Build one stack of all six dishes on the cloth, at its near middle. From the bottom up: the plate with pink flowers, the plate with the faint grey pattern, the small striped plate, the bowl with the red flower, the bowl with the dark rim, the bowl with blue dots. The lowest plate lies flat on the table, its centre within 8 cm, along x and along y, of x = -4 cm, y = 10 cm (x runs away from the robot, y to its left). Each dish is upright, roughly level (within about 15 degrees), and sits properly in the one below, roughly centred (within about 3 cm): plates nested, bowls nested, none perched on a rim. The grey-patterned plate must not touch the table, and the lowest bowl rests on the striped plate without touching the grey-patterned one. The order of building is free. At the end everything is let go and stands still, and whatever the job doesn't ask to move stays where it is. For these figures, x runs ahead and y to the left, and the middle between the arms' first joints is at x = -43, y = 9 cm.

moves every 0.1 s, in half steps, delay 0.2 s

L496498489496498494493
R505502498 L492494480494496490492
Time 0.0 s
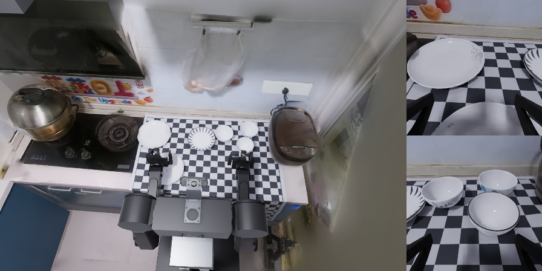C559 R551809408504537593600502495099e557808287 L436811412502536593600499498099e422808292

R505500498 L480484455488490479473
R504500497 L469482430482486469479
R504500497 L465480416481484466474
R504502497 L463482416480482464486
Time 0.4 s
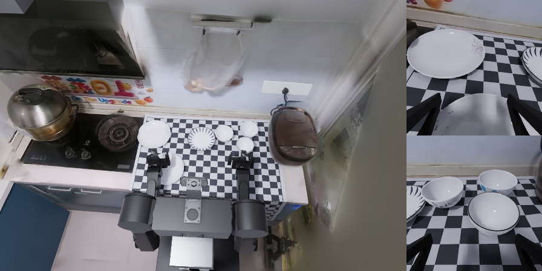C559 R551809408504537593600502495099e557808287 L434811405504546589599485504068e424808287

L461486415479480461478
L463490411479480461487
L467494426482484469485e498486448
L470496441485486475493e489486459
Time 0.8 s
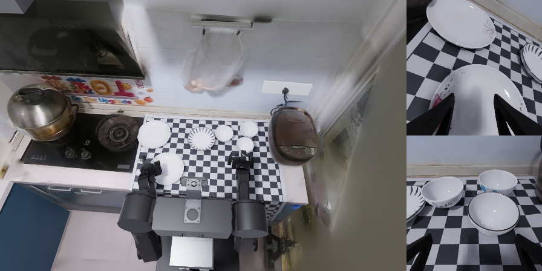C559 R551809408504537593600502495099e557808287 L428810390508558581591462518044e427807278

L474504439484490477500
L460510425484488477500
L462516431484488479500
L470518448485488481500
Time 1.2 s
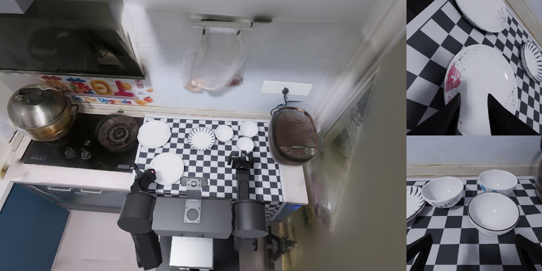C559 R551809408504537593600502495099e557808287 L424812378516565574578446531032e428805270

L486518482493492488500
L491526496497496496500e483494490
L502532505e479496497
L506536505493502501500
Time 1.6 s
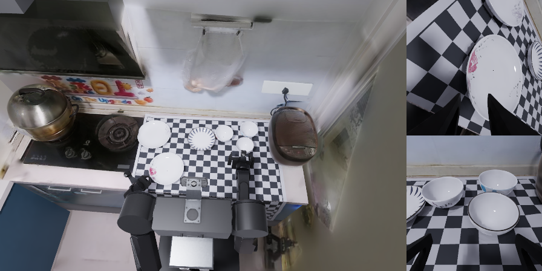C559 R551809408504537593600502495099e557808287 L419815370518568571569440540032e428802264

L504520506
L503508504
hold
hold
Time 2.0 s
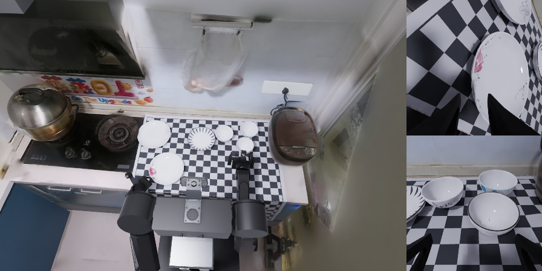C559 R551809408504537593600502495099e557808287 L420820371518570569568440542032e427802263

hold
L503510512
L502518523
L503528535500504500500
L504532542
L506534538
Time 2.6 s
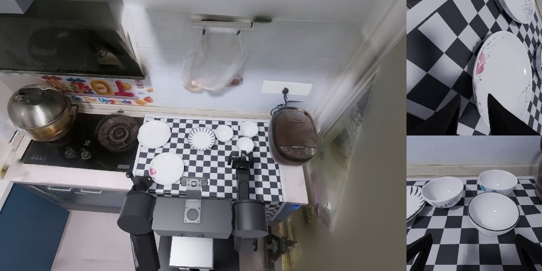C559 R551809408504537593600502495099e557808287 L421823374519570569569441542032e426803266

L509532533
L508522526e490506522
L505514518e488504516
L504506511500502500468
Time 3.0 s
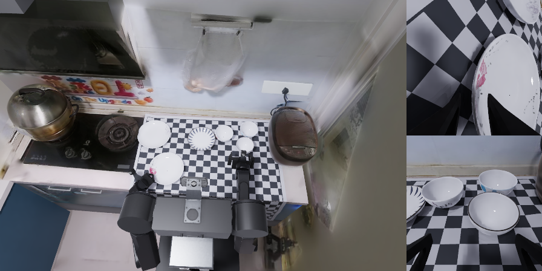C559 R551809408504537593600502495099e557808287 L422829380519570569569441542032e425805270

L500500509501500498468
L501496507501500498482
L500498504501500498495
L500498504501500498495
